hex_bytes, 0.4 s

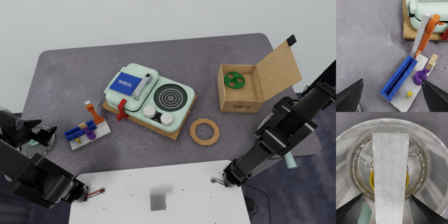R 475 755 353, 1 100 -2, 76 0 65, 54. L -462 666 327, 31 61 72, 92 0 -40, 71. Camera 865, -1 87 50, 100 1 0

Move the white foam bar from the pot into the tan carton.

7FC80F90480680A7E6AF48008008008008008002DD
